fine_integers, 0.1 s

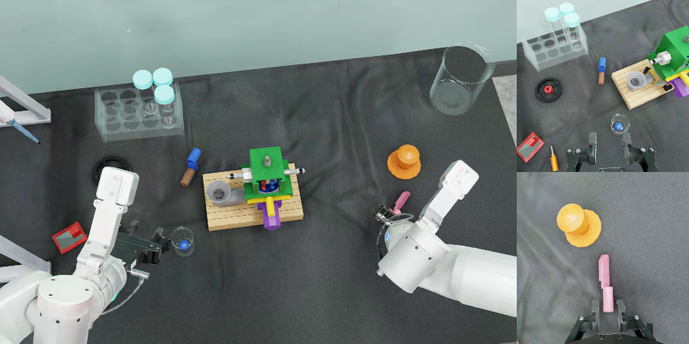R 479 -213 36, 54 -17 -83, -65 -71 -28, 21. L 446 203 174, 66 -27 -71, -38 -93 0, 32. Camera 86 69 1083, 44 -5 -90, -11 -99 0
47899,-21333,3648,-27003,11807,-9070,2146,44648,20317,17381,27222,-5380,11312,3184

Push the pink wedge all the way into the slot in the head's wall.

48106,-21555,3080,-27063,11825,-9058,2282,44645,20334,17375,27220,-5383,11313,3246
